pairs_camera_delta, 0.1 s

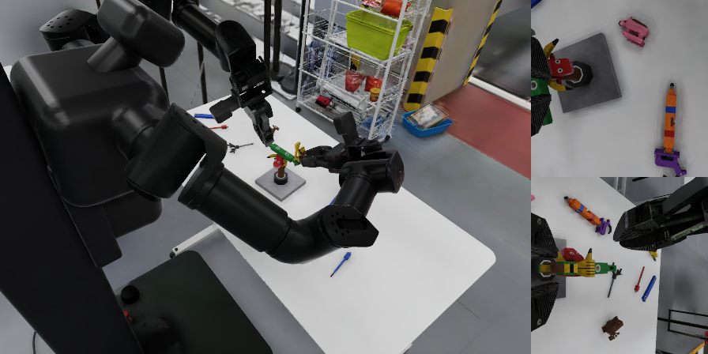R 117 -63 1156, -63 -9 77, 70 -49 52, 26. L 2 -108 1187, 18 61 77, -48 -63 61, 16. Camera 924, 1 -73 -69

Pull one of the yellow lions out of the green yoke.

R: position x=-5 y=+0 z=+4 rotation rx=+0.0 ry=-0.2 rz=-0.1 | L: position x=+0 y=+0 z=+0 rotation rx=+0.0 ry=+0.0 rz=+0.0 grip=+1
